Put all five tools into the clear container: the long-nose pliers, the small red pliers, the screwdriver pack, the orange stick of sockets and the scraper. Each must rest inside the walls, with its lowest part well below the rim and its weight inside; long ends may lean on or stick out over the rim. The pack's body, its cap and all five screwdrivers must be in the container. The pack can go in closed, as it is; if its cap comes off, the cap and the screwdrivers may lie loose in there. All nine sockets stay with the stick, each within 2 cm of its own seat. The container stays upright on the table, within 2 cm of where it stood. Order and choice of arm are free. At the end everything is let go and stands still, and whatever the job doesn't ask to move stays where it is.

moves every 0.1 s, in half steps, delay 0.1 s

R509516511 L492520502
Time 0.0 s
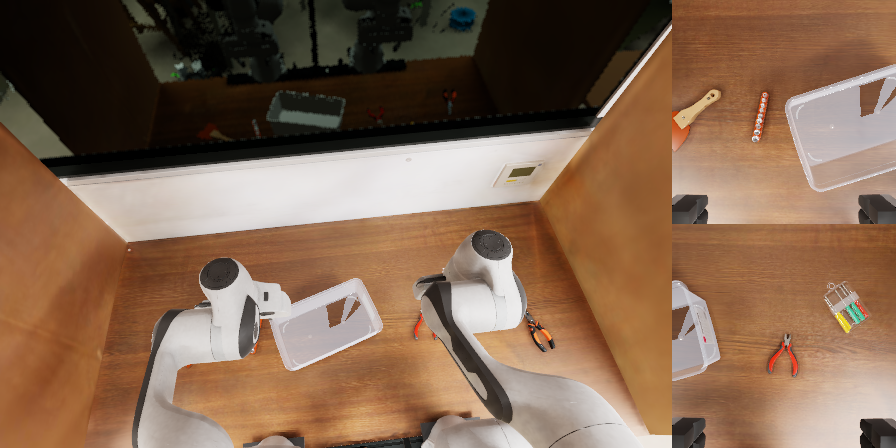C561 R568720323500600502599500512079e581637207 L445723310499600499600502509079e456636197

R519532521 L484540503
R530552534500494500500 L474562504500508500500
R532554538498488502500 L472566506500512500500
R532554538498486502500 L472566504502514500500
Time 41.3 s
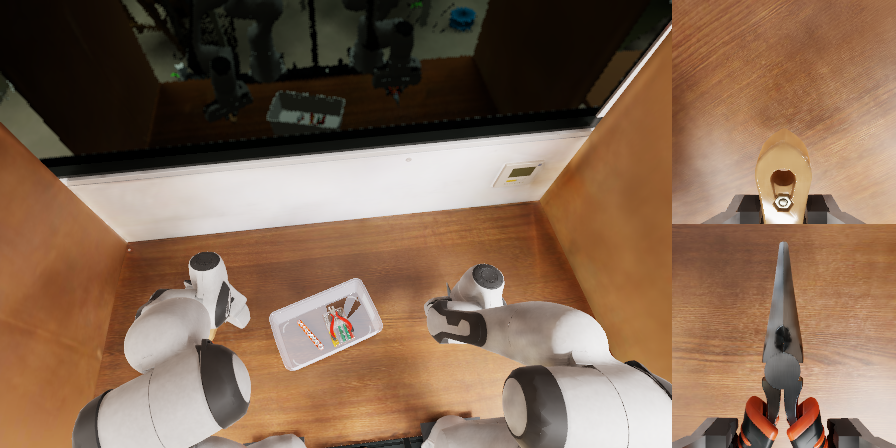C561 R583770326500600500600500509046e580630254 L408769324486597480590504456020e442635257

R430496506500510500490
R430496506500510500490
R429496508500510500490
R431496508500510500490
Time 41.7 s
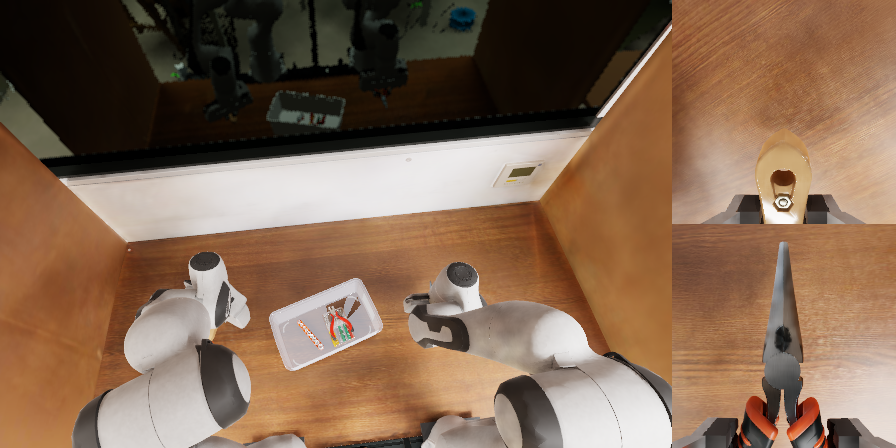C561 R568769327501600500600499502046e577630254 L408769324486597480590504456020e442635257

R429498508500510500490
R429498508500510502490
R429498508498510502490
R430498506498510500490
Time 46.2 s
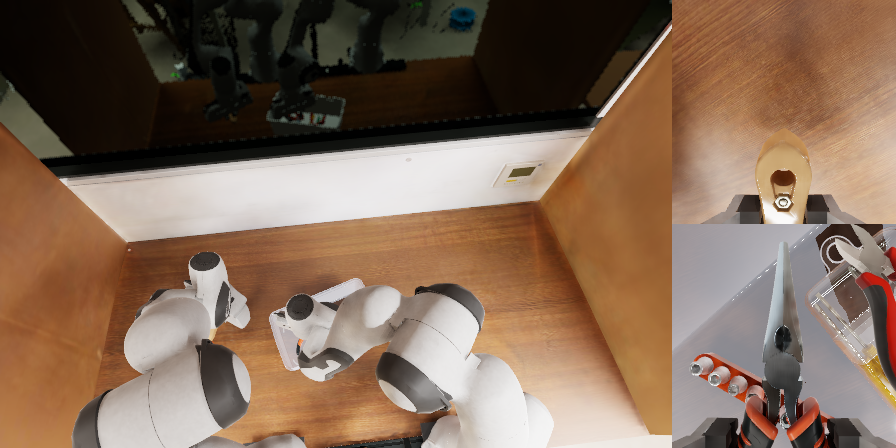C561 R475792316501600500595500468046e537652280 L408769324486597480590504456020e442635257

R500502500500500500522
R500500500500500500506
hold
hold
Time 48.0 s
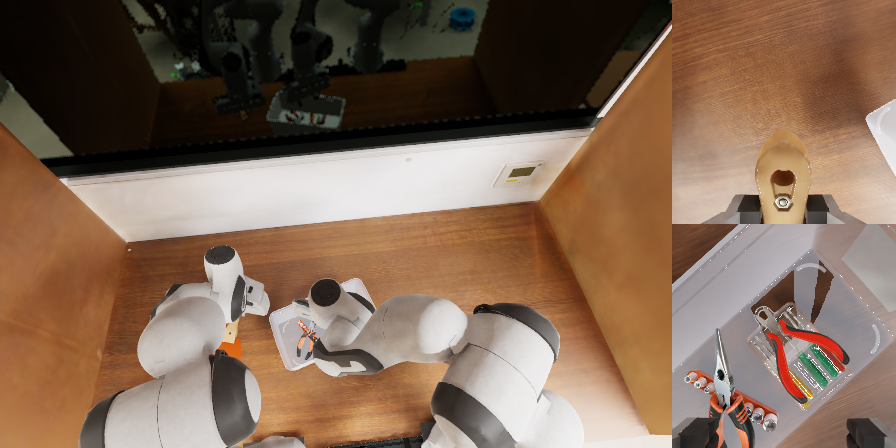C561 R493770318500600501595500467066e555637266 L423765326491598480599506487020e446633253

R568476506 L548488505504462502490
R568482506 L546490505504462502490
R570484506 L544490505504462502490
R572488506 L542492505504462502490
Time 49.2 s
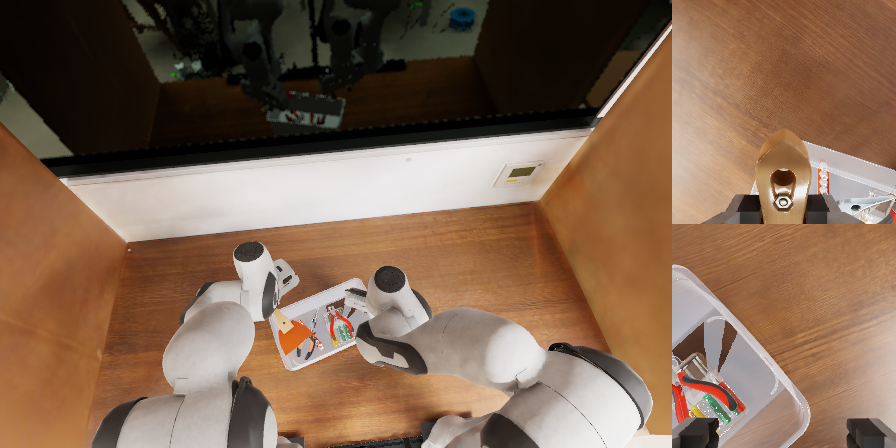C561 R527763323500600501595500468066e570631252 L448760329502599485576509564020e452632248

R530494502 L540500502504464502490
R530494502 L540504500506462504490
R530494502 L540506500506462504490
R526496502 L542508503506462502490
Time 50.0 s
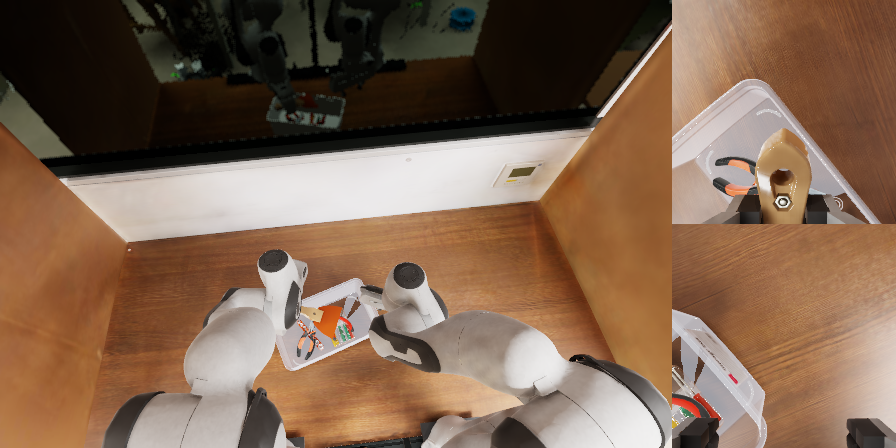C561 R537761324500600501595500468066e573630249 L466762329505600493525506597020e456632247

L538524498504462504490
L538528498506464504490
L538532498506464504490
L538540496506462502490
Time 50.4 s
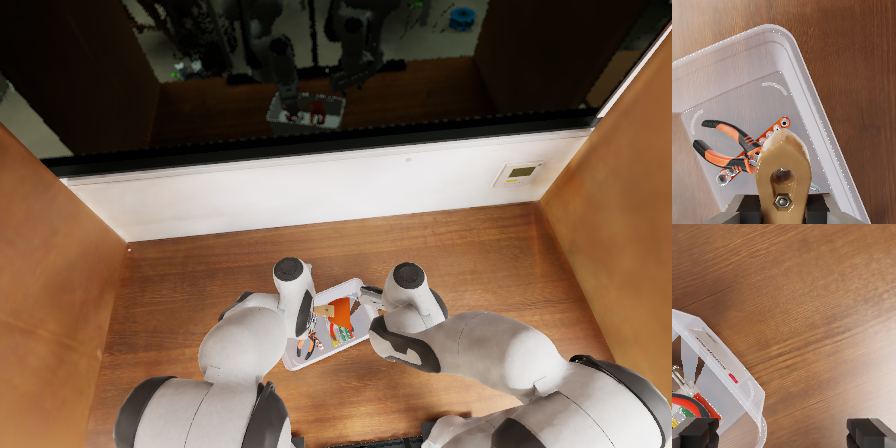C561 R537761324500600500595500468066e573630248 L474767328504600497496503600020e457633251

L538542496504462502490
L530536498504472502490
L520526499504482502490
L512522503504484502490
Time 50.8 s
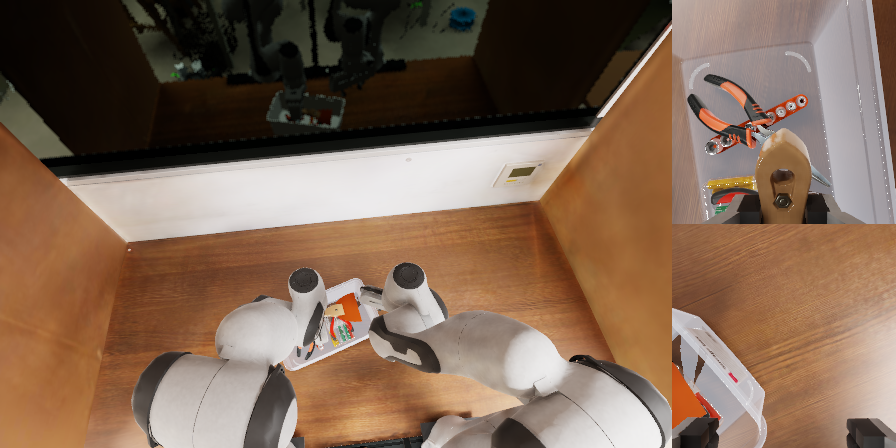C561 R537761324500600500595500468066e573630248 L481775327503600500473501596020e459635258

L514524499502484502490
L516528499502486502490
L514524501502488502490
L508516502502492500490
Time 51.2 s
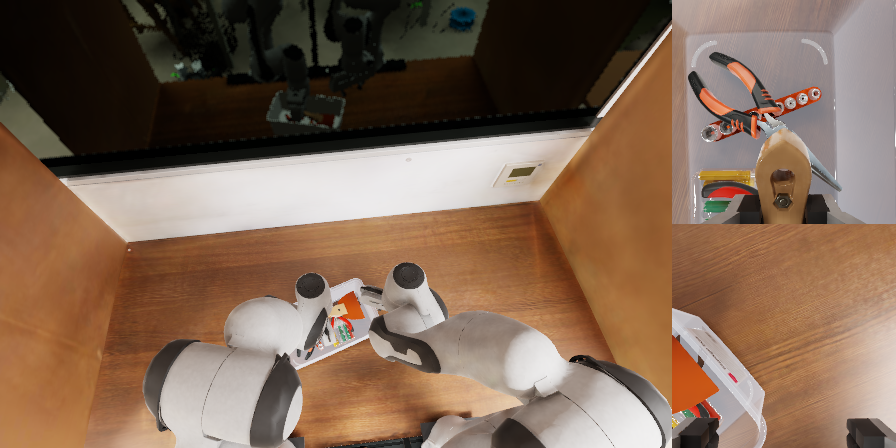C561 R537761324500600500595500468066e573630248 L483779326502600501462499593020e460637263

L504514502
L502516502500496500490
L504520500
L506514502
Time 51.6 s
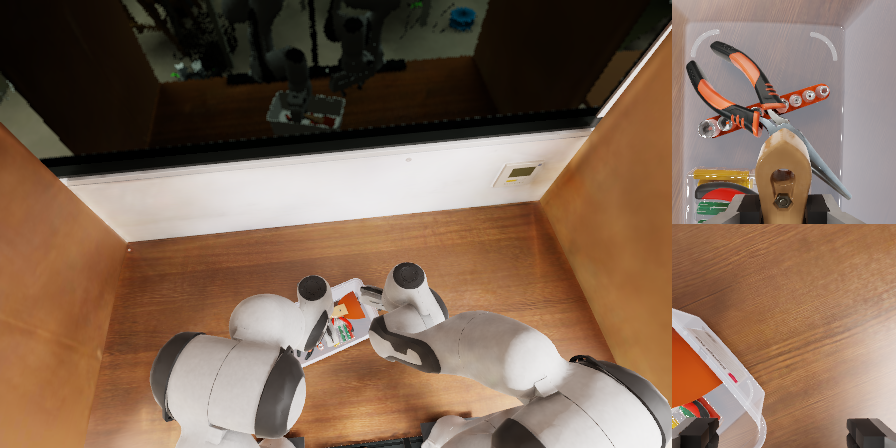C561 R537761324500600500595500468066e573630248 L484782326502600502459499591020e461638266

L502512502
L500514502
L500518502
L502510502
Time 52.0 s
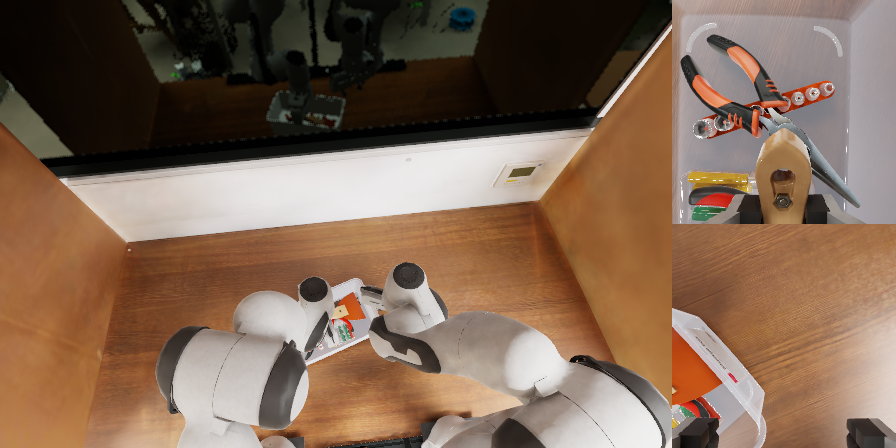C561 R537761324500600500595500468066e573630248 L484785326502600501459499591020e461640268

L502502504
L502500502
hold
hold
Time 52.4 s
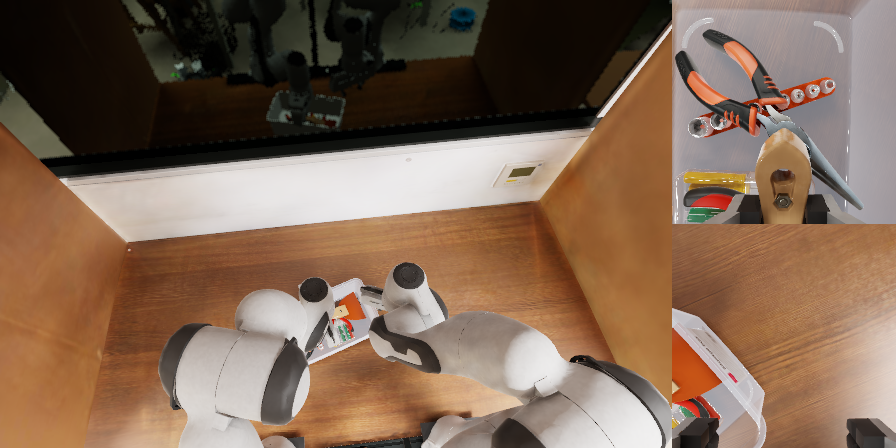C561 R537761324500600500595500468066e573630248 L485785327502600502459499591020e462640269

hold
hold
L500502500502498500524
L500502500502498500524
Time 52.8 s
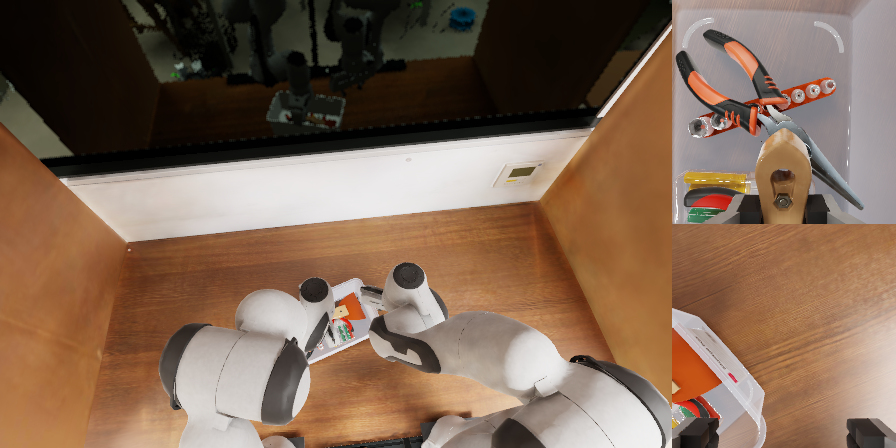C561 R537761324500600500595500468066e573630248 L485785326501600502458499591020e462640269

L500502500500500500523
hold
hold
hold
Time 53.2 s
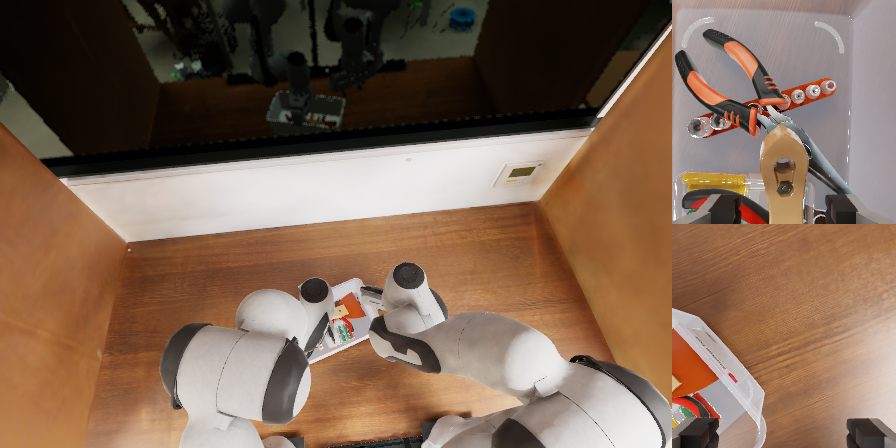C561 R537761324500600500595500468066e573630248 L485786327501600502458499591044e462641269

hold
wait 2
L500478500
L500456500
L481422491500510500500
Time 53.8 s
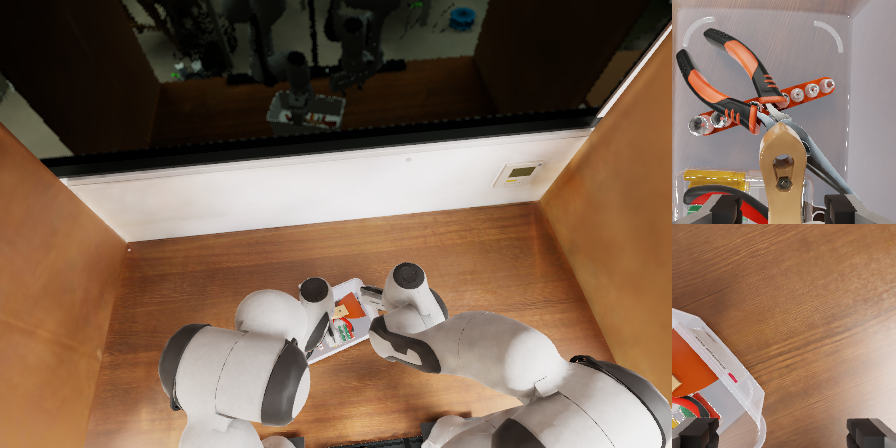C561 R537761324500600500595500468066e573630248 L485785327502600502458499591043e462640269

L461408482500520502500
L439416474500530502500
L438428472498536500500
L441446474498536500500
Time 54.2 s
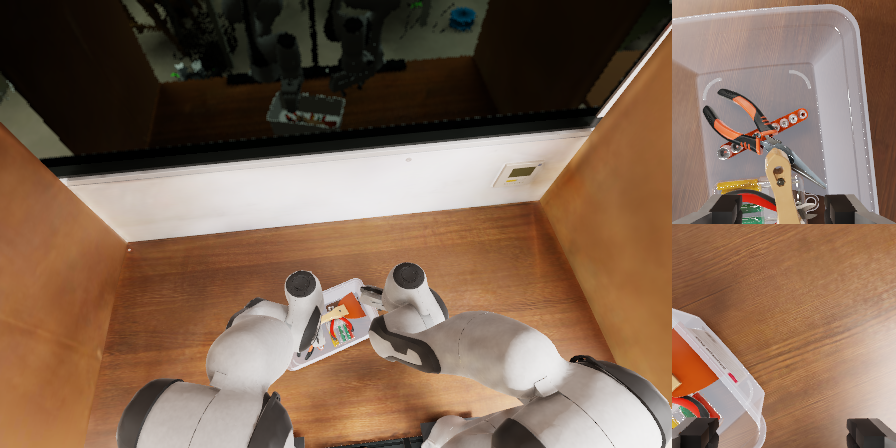C561 R537761324500600500595500468066e573630248 L476766324501600502475498597043e458632247

L443452476498536500500
L471476486500520500500
L492492496
L506504500
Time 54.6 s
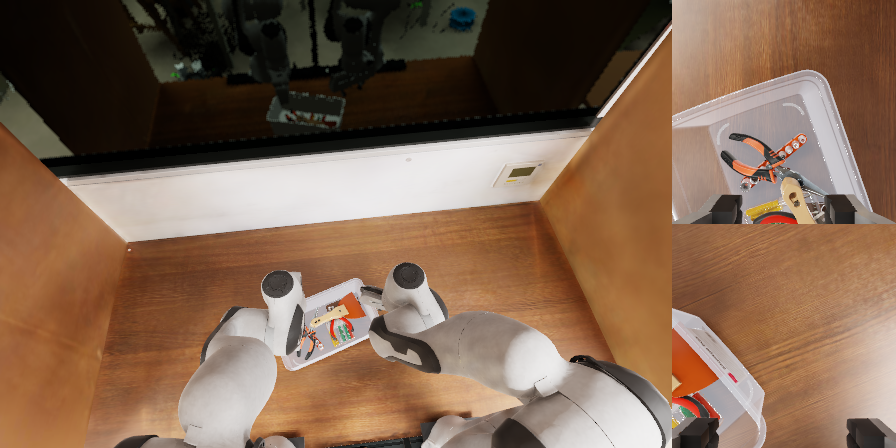C561 R537761324500600500595500468066e573630248 L467759320502600501494499600043e456630234

hold
hold
hold
hold
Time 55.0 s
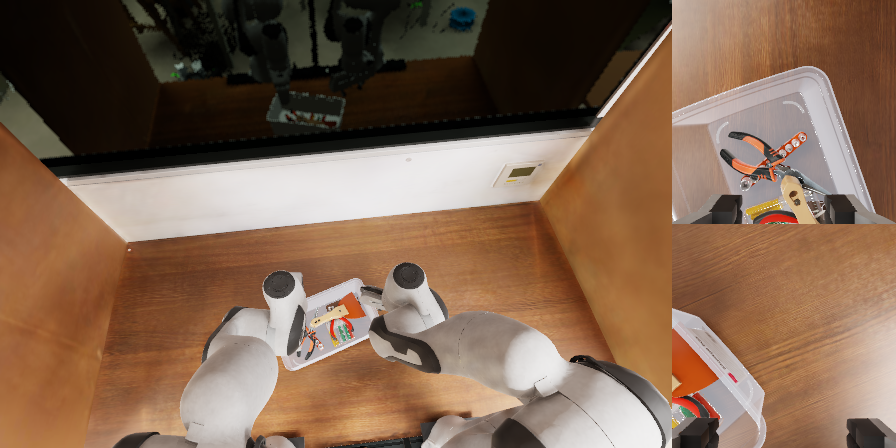C561 R537761324500600500595500468066e573630248 L468759320502600501494499600043e456630234

hold
hold
hold
hold
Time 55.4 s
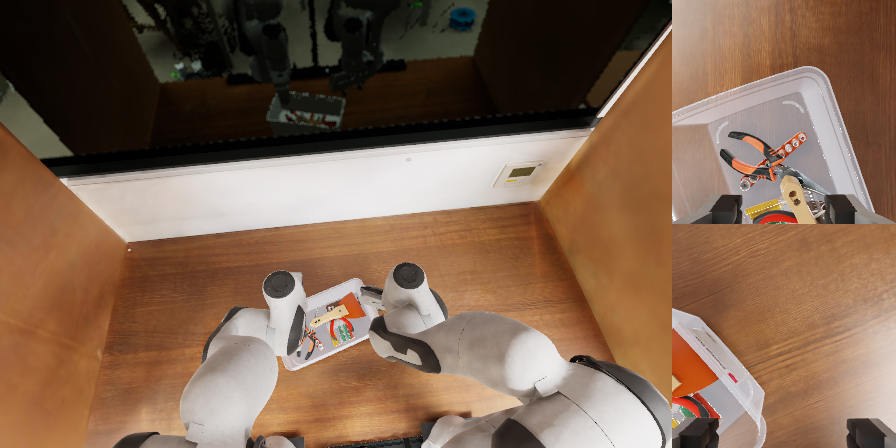C561 R537761324500600500595500468066e573630248 L468759320502600501494499600043e456630234

hold
hold
hold
hold
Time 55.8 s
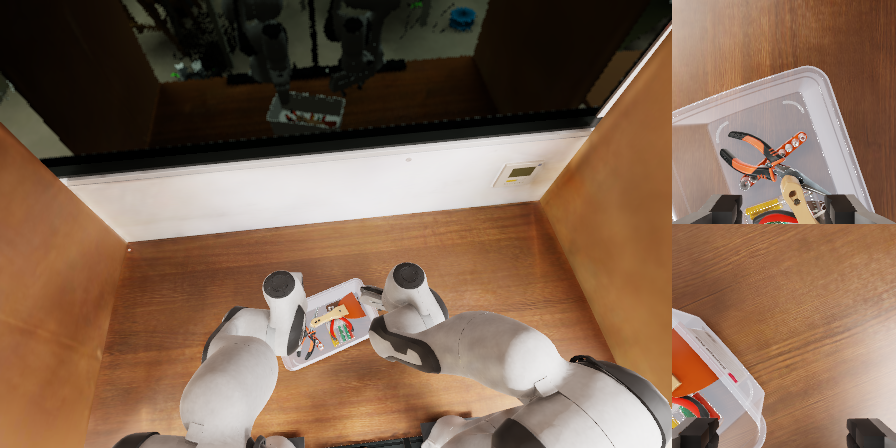C561 R537761324500600500595500468066e573630248 L468759320502600501494499600043e456630234

hold
hold
hold
hold
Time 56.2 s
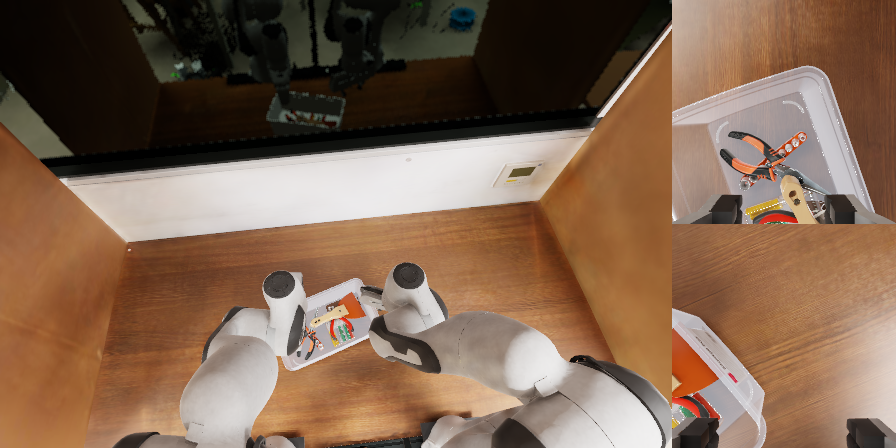C561 R537761324500600500595500468066e573630248 L468759320502600501494499600043e456630234

done
